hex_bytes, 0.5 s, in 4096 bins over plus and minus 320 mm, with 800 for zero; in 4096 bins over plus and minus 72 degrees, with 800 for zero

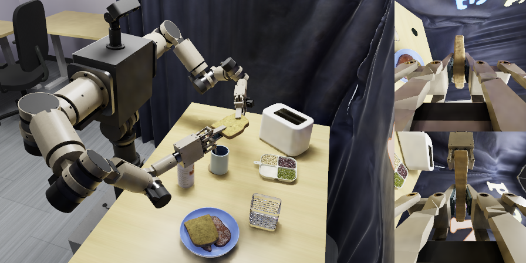R 85 621 910, 80 -14 59, -18 -98 0, 13. L 150 609 973, -16 3 -99, -18 -98 -1, 14. Camera 968, 0 56 83, 100 0 0

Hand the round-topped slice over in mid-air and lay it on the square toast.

800800800800800800DDA7FC8008008008008009AD
